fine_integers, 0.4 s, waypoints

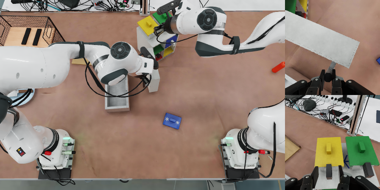R 544 -63 338, 58 37 -72, 54 -84 1, 43. L 319 21 207, 16 -24 -96, -82 -57 0, 18. Camera -90 27 1044, 34 0 -94, 0 -100 0
54413,-6344,33828,-26312,-7712,-10573,4346,31937,2120,20683,26355,-13779,3939,1768

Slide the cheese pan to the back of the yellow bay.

54904,-5777,29328,-26169,-7873,-10429,3623,31941,2145,20682,26359,-13799,3948,0
